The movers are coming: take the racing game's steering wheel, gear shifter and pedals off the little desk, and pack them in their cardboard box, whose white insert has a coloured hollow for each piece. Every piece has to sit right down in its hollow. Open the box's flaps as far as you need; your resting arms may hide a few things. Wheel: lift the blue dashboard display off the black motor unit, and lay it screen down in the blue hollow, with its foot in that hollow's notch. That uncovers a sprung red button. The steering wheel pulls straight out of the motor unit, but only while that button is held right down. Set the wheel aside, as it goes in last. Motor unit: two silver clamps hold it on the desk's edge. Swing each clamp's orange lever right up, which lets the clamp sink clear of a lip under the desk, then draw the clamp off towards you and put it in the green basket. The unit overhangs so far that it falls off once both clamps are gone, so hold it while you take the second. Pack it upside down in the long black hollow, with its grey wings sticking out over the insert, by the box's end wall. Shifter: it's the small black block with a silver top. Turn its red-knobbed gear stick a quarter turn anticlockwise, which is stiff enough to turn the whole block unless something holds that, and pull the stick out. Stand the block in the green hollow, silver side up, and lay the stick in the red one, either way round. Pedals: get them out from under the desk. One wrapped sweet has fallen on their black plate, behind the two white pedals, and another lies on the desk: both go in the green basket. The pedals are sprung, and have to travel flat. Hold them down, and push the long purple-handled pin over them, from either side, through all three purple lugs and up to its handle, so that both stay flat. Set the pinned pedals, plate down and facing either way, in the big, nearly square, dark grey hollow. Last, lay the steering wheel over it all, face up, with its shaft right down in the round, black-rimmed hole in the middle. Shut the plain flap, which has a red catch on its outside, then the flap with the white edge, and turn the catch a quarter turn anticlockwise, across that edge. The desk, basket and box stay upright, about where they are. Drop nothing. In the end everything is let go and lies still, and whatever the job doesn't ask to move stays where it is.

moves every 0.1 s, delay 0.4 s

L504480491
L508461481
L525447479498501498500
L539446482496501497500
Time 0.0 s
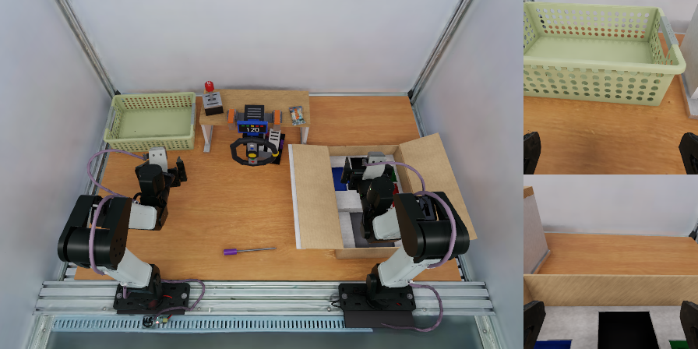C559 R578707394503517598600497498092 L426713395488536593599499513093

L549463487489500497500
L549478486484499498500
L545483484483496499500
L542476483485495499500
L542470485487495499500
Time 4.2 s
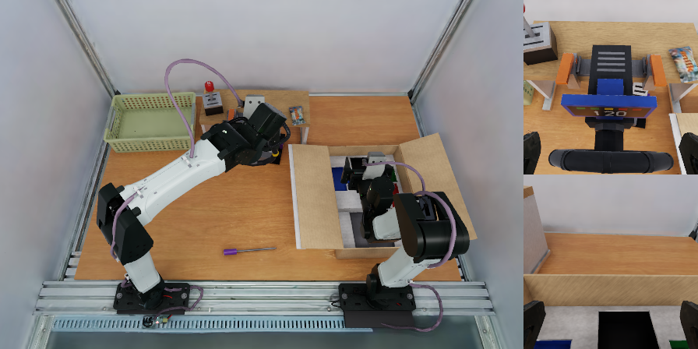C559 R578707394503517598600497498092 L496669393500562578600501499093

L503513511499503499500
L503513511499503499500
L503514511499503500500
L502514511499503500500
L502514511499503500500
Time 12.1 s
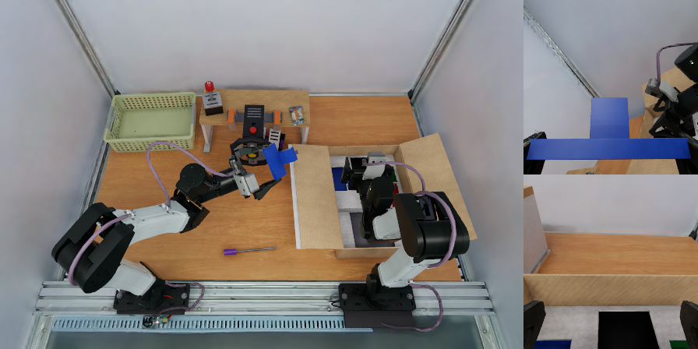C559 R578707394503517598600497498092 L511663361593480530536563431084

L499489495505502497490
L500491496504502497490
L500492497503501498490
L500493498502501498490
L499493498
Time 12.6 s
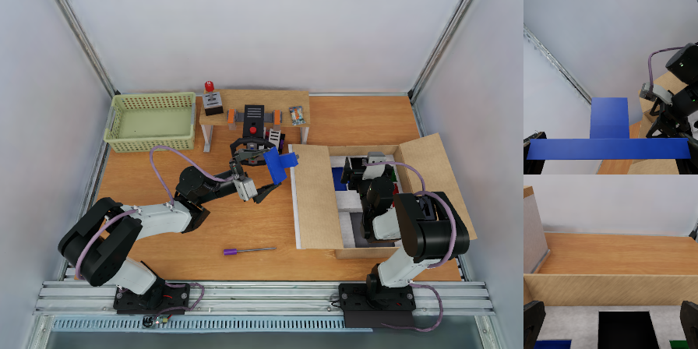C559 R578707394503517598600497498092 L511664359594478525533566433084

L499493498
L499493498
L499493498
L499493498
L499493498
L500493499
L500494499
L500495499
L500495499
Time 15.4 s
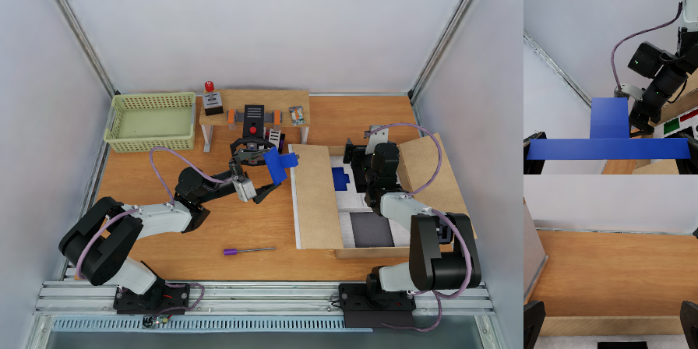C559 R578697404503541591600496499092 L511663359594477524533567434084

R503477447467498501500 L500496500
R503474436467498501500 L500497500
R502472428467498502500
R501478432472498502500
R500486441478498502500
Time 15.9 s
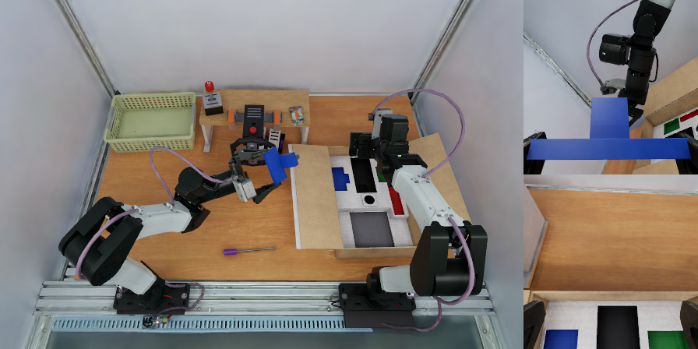C559 R580688398502568573600497501092 L511663359594476524534567434084

R499493452483498501500
R499494463487498501500
R499489473491499501500
R500486479495499501500
R500486483496499501500
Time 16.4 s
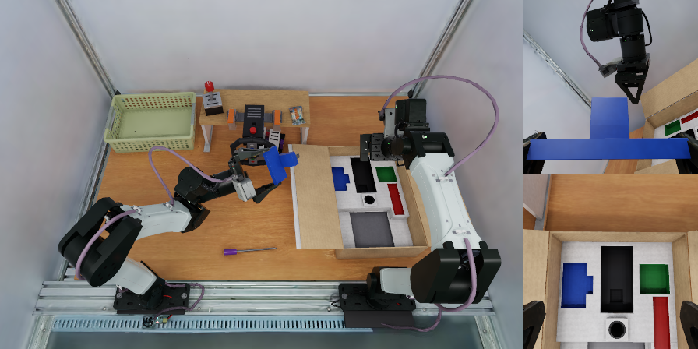C559 R581680380500586552600499502092 L511662359594476524534567434084

R500487484497499501500
R500486485497499501500
R500486486
R500487488
R500489491
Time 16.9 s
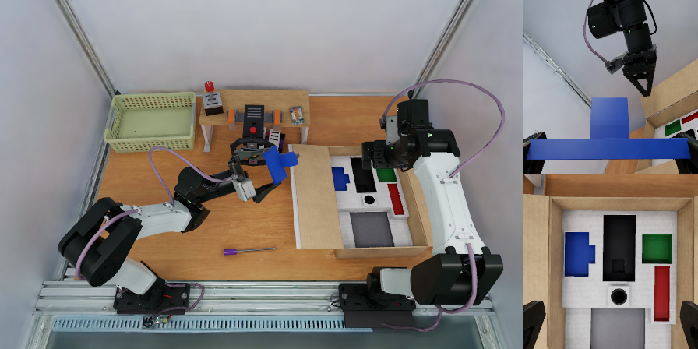C559 R580678374499590544600500502092 L511662359594476524534567434084

R500490493
R500489495
R500489495
R500489495
R500489495
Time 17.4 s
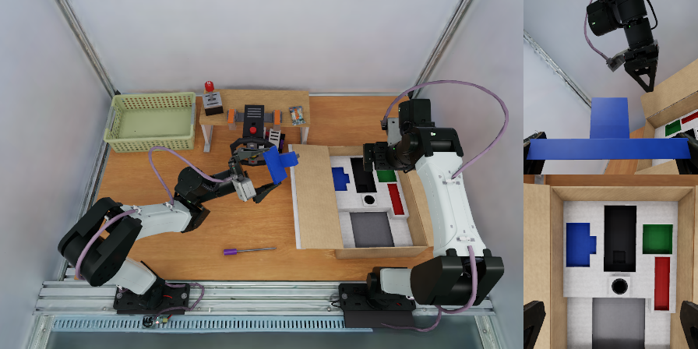C559 R580678371499591541600500502092 L511662359594476524534567434084

R500489495
R500489496
R500490496
R500493498
R500497498
R500498499
R500498500
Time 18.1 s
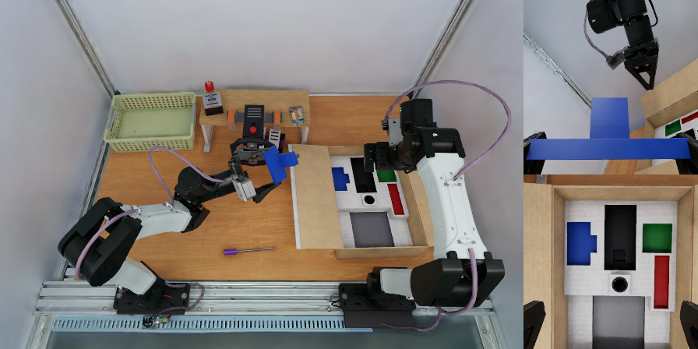C559 R580676371499591542600500502092 L511662359594476524534567434084

R500498500
R500498500
R500498500
R500498500
R500498500
R500498500
R500498500
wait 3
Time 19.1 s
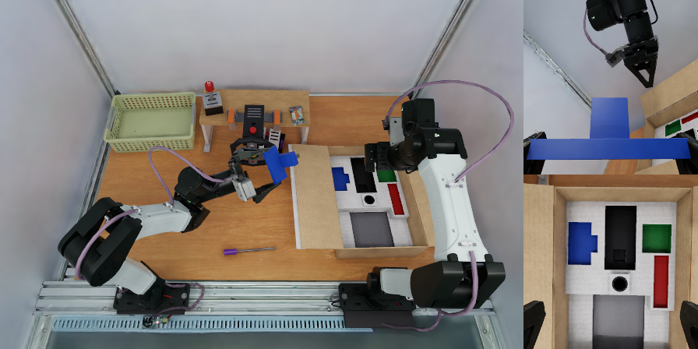C559 R580675370498591542600500503092 L511662359594476524534567434084

hold
R489500501498502507467
R478499502497504515467
R468499502495506522479
R462501502493508526500
R460502500490508527500
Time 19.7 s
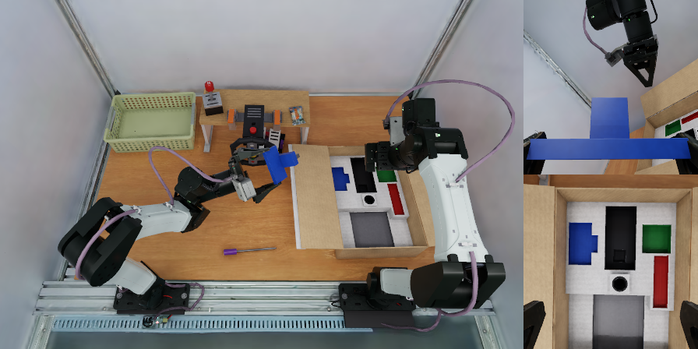C559 R580675370498591542600501503081 L511662359594476524534567434084

R457500499489508528500
R455498498488508528500
R455497496487508528500
R456496495486508528500
R457495494485508528500
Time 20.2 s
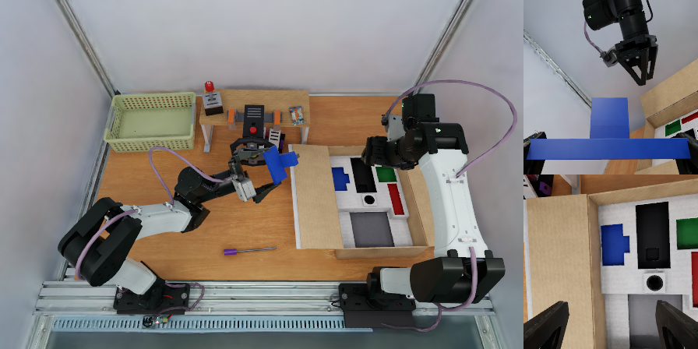C559 R571672371478589539596526495060 L511662359594476524534567434084

R458493494483507527500
R458491493482507527500
R458490492481506527500
R459489490480506526500
R461488489478505526500
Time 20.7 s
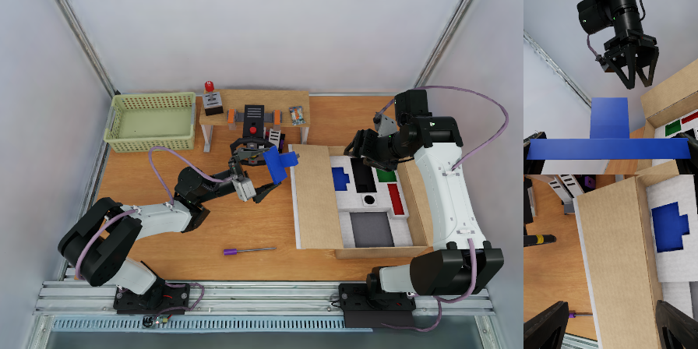C559 R558670370455583532584552482060 L511662359594476524534567434084

R462486489477504525500
R463485488476504525500
R464485487475503524500
R465483486475503523500
R466482486474502523500
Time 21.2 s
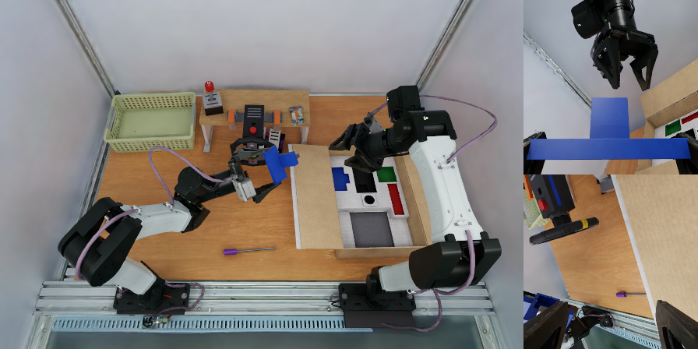C559 R546665368436573523565568466060 L511662359594476524534567434084

R467481486473502522500
R468480486472501522500
R476485489478500517500
R483491491483500512500
R489496493488499507500
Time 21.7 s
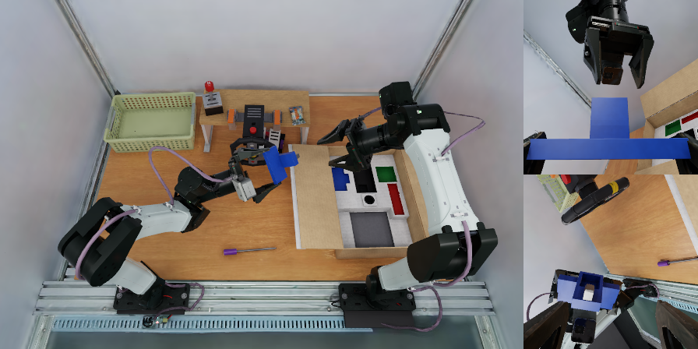C559 R536658365420559511546572447060 L511662359594476524534567434084

R491499494491499505500
R492500495493498504500
R492501496493498504500
R492502496494498503500
R492502496494498503500
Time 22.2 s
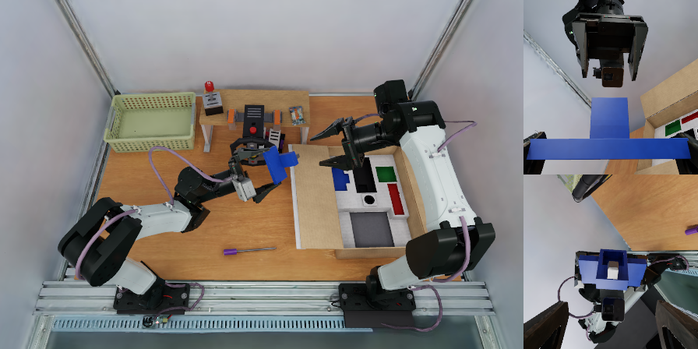C559 R532654364414551505536569437060 L511662359594476524534567434084

R492502496494498503500
R492502496494498503500
R492502496494498503500
R492502496494498503500
R492502496494498503500
R493503497494498503500
R496503498496499502500
R499503499497500501500
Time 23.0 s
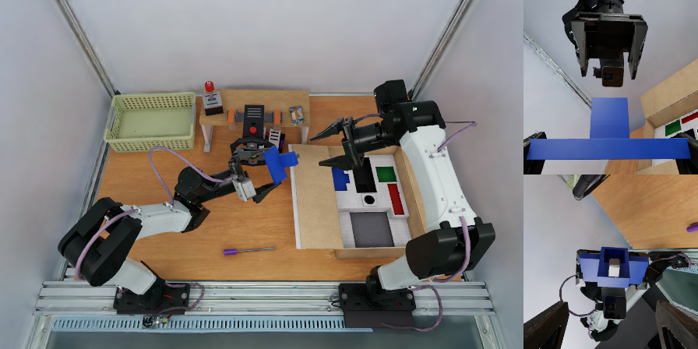C559 R532654363413550505536568436060 L511662359594476524534567434084

R500502498
R500502498
R500502498
R500503499
R500502499
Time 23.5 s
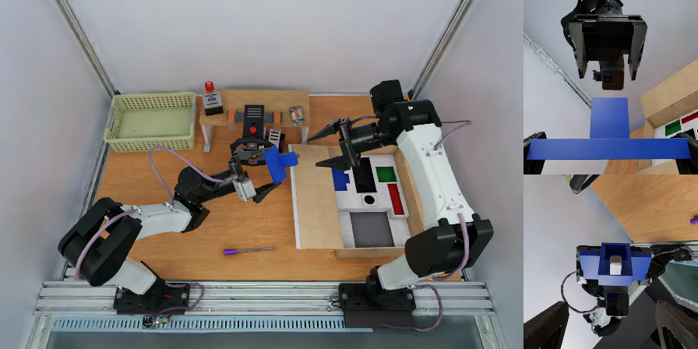C559 R530654363412548502535567434060 L511662359594476524534567434084

R500503499
R500503499
R500503499
R500503498
R489507498
R481511497498499500500
R480511498
R482507501
R487505504505502500500
R487505504505502500500
R491504505505503499500
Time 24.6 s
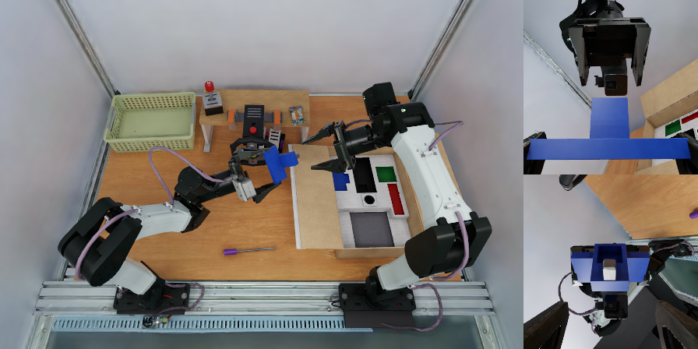C559 R525657361412547496537563431060 L511662359594476524534567434084

R493504506505503499500
R495505506505503498500
R495505505505503498500
R495505505505503498500
R495505505506503498500
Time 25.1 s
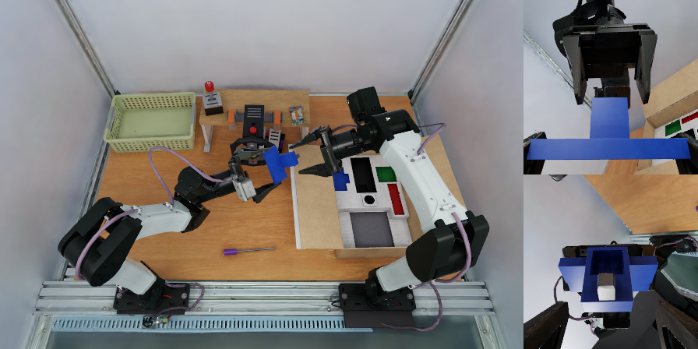C559 R520659361411545496536563431060 L511662359594476524534567434084

R495505505506503497500
R498503505506503497500
R500502505506503497500
R503502505505503498500
R503502504505503498500
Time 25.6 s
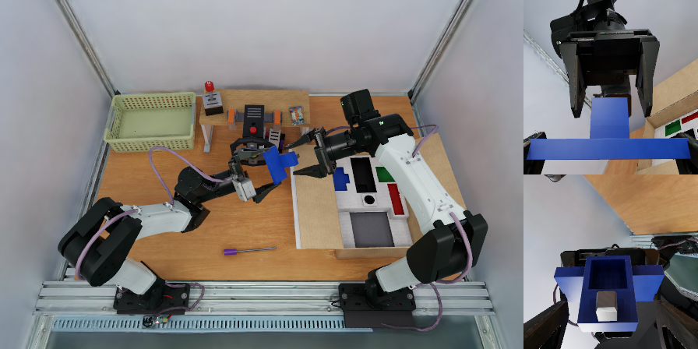C559 R517661361411545496535563431060 L511662359594476524534567434084

R503502504505503498500
R503501504505503498500
R503500504505502498500
R503501504505502498500
R503501503505502498500
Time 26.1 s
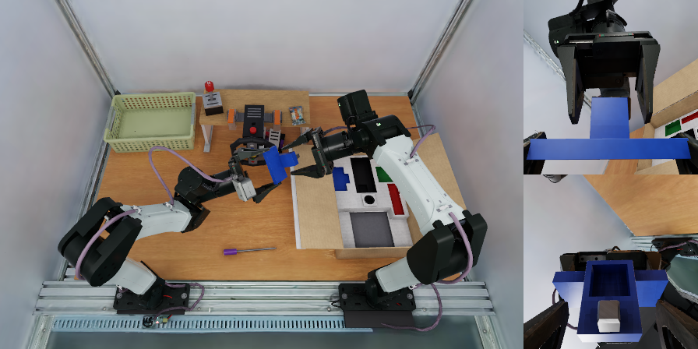C559 R516661361411545496535563431060 L511662359594476524534567434084

R503501503505502498500
R503501503505502498500
R503501503505502498500
R503501503505502498500
R503501503505502498500
R503501503505502498500
R503501503504502498500
R502501503502501499500
R501502503
R501502502
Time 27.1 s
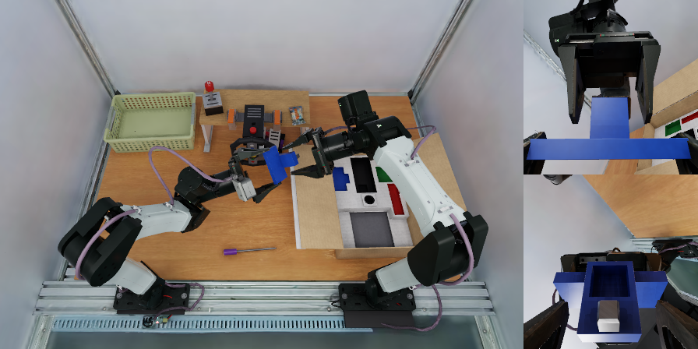C559 R516661361411546498535565432060 L511662359594476524534567434084

R501502502
R501502502
R501502502
R501502502
R501502502
R501502502
R501501502
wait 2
R500501501501500499460
R500501501501500499460
R500500501501500500471
R500501501500500500486
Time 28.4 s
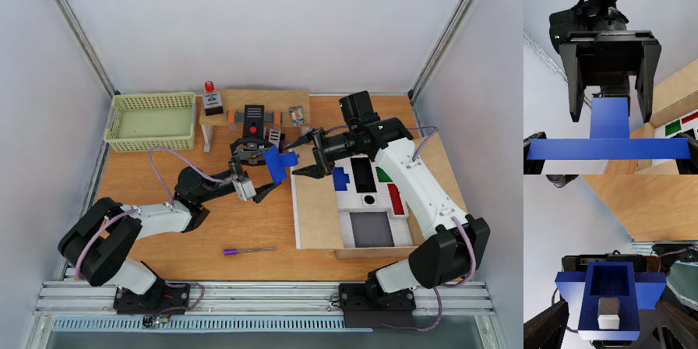C559 R517661362412547499535565433060 L511662359594476524534567434084

R500501501500500500486
R500500501500500500486
hold
hold
hold
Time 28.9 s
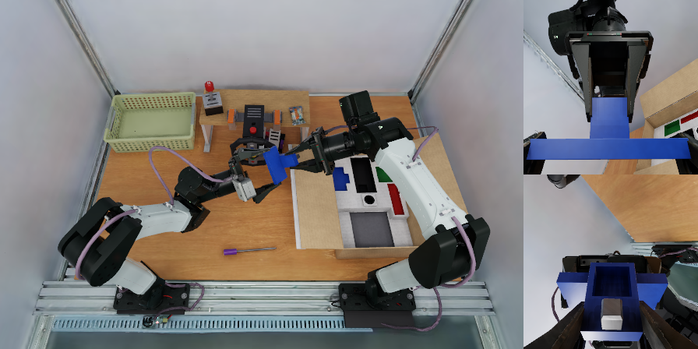C559 R517661362412547500535566433032 L511662359594476523533567434084

hold
L500500500500500500514
L500500500501500500509
L500500500500500500508
hold
L486504496
L472507492
L473508491
L473505493498501501500
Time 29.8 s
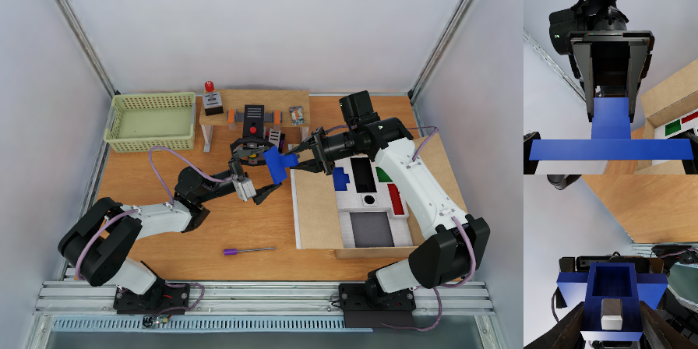C559 R517661362412547500535566433032 L511662359594476524534567434091

L479501497496502503500
R512507504497504495490 L487502511490502508500
R523513510494509490490 L496504524483501512500
R526515510494510489490 L505507524482502513500
R533516515493512486490 L508509528479501514500
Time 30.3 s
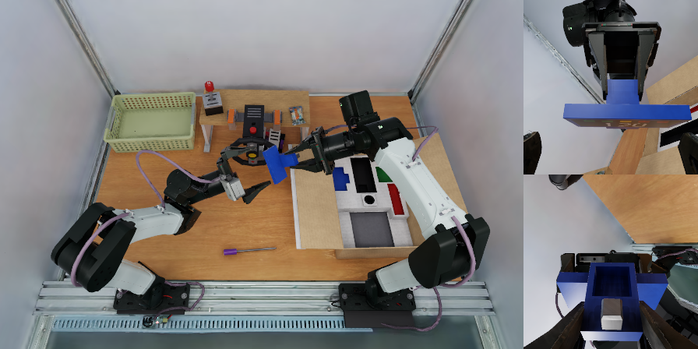C559 R517661362412547500535566434032 L502662360593475528537567436092

R535516515493513485490 L506516530476500516500
R530512513494511487490 L504516525479500515500
R533515513493512486490 L502518526478500516500
R535517513493513485490 L502527527475500517500
R531513512494511487490 L502529523477501515500
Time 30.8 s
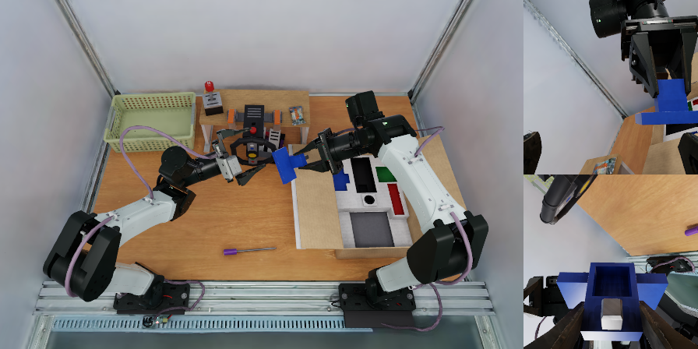C559 R525667366418557505535556425032 L501657372593488534534561429092

R534515513493513485490 L500529522477501515500
R536516514492513484490 L498530521476501516500
R532513511493512486490 L499526516479502514500
R536515513492514485490 L498526516478502514460
R538517512491515484490 L497532513476502514460
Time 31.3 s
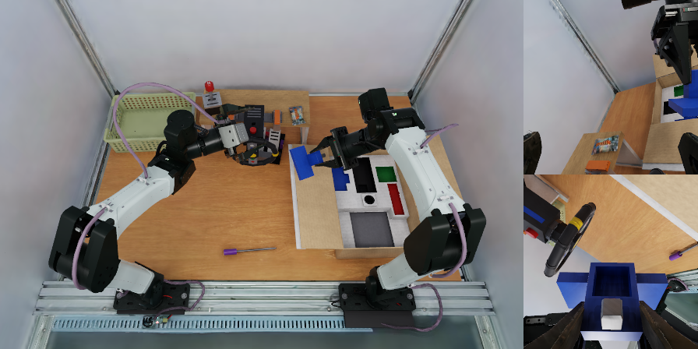C559 R536674372429570510531544416032 L501656384592507539531551419092

R533513511492514486490 L497529510479502512460
R536515512491515485490 L495531510477502512460
R538516512491516484490 L494533508476501513460
R534512511492514486490 L495528506479502511469
R537514512491516484490 L494531505478501511488
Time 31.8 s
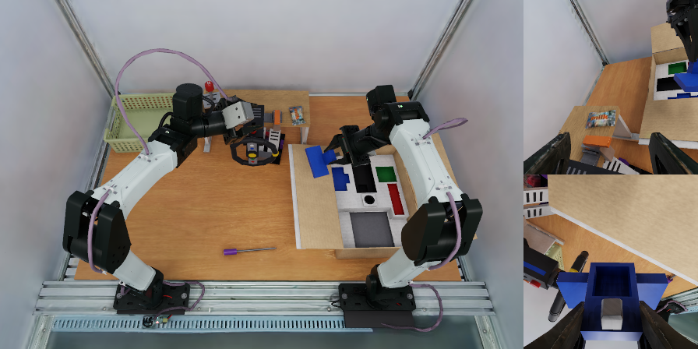C559 R547681377443581513526533409032 L501659395588527539527537411048

R540516512490517483490 L493534502476502512500
R535512510492515485490 L494529500479502510500
R538516510491516485490 L493530499477502511500
R539519509491517484490 L491534495474502511500
R531513507493514487490 L493526494478502509500
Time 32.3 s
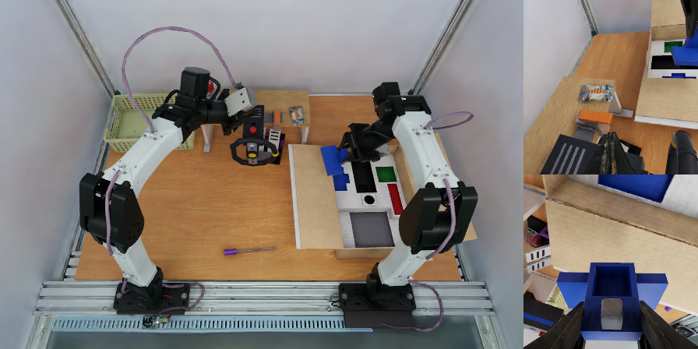C559 R558687383459590512518521404032 L499665402583545533526522406000

R522519503495511490490 L494523490483502506500
R512520501497508493490 L495518484487503503500
R508522500499506494490 L497509485492503501500
R505524499498505496490 L499506488494504500500
R504521500499504496490 L500504490496504499500
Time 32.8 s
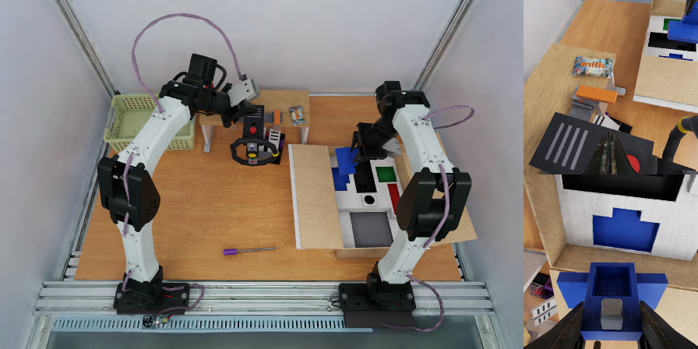C559 R568695387473596508507510401032 L497672407576560524527505404000

R504516501500504497490 L500504491496503499500
R504515501500504497490 L500503492496503499500
R503513499500504497490 L500503492496503499500
R503512499500504497490 L500503492496503499500
R502512498499504497490 L501503492497503499500
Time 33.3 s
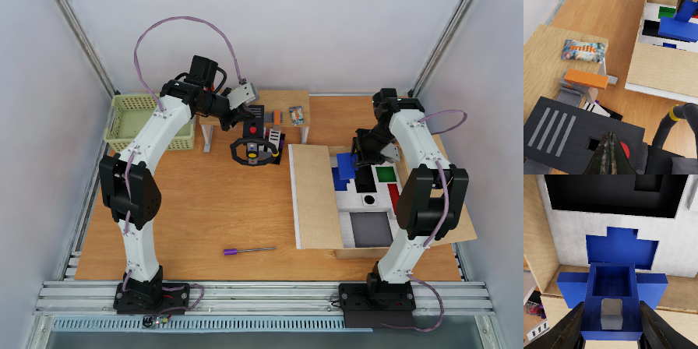C559 R569702387475596508505509401032 L497674405575562522526502404000

R502511499499503497490 L501503492497503499500
R502508498499503497490 L501502493497503498500
R502506498499503497490 L501502493497503498500
R502505497499503497490 L501502493497503498500
R502504496498503497490 L501502493497503498500
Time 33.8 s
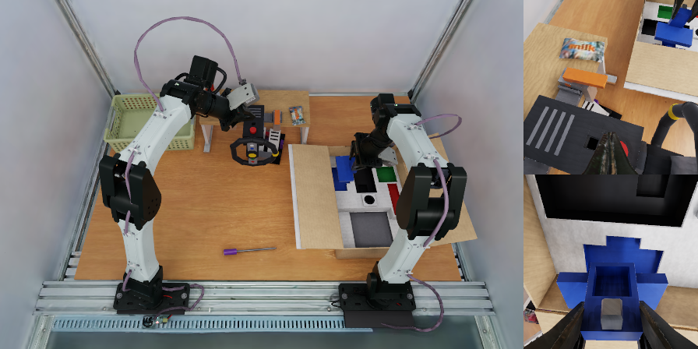C559 R569706387475596508504510401032 L497674405575563521526502403000

R502504496498502497490 L501502493497503498500
R502503495498502497490 L502502493497503498500
R502503496498502497490 L502502494497503499500
R502503495498502497490 L502502495498502499500
R502503495498502497490 L502502496
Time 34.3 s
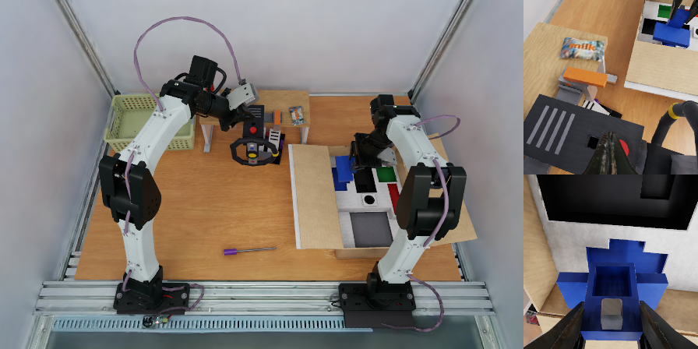C559 R569707388475596509504511401032 L496674405575563521526501403000

R501503495498502497490 L502501498
R502503495498502497490 L502501498
R502503495498502497490 L502501498
R502503495498502497490 L502501498
R501503495498502497490 L502501498
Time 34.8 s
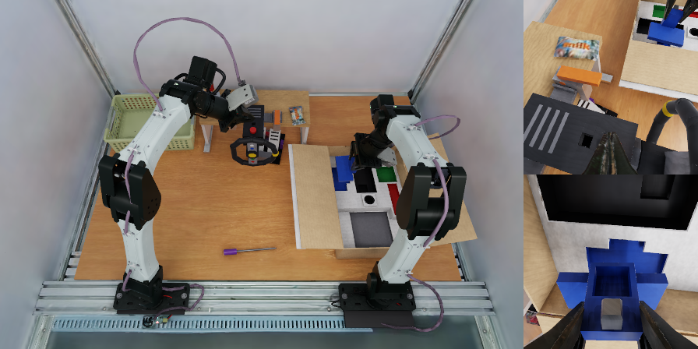C559 R569707388475596509504511401032 L496674404576563519524500403000

R502503495498502497490 L502501498
R501502496498502498490 L502501498
R501502497498502498490 L502501499
R501502497498502498490 L501502499
R501501497499502498490 L501502499
R501501497 L501502499
R500501497 L501502499
R500501497 L501502499
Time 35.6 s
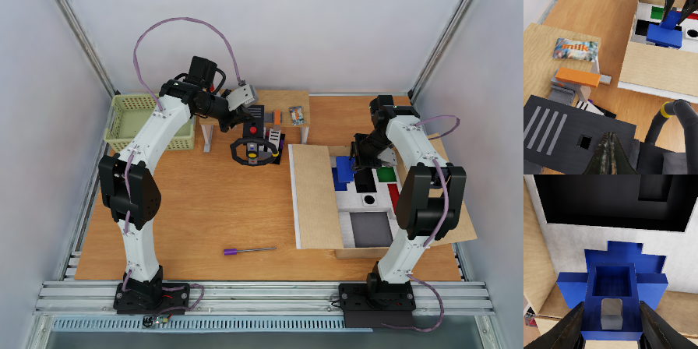C559 R569707387476597509503510401032 L497674403576562518524499403000

R500501497 L501502499
R500501496 L501502500
R500501496 L501502499
R501501497 L500502500
R501499498 L501502499
R501499499 L501502500
R501499498 L501502500
R501499498
R501499498
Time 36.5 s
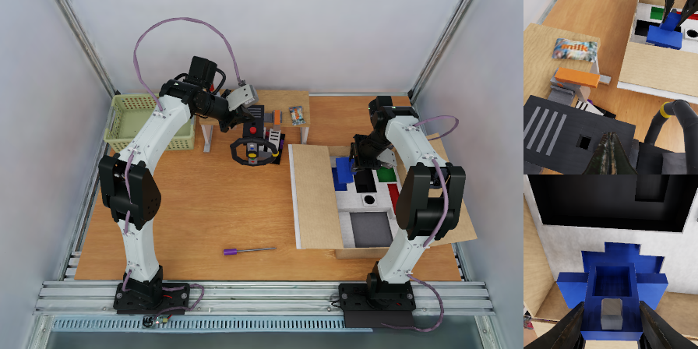C559 R569708387477597508503509400032 L497674403576562518524499403000

R501499498
R501499498
R501499499
R500498499
R500497500
R499497500
R499497500
R499497500
R500497500
R500497500
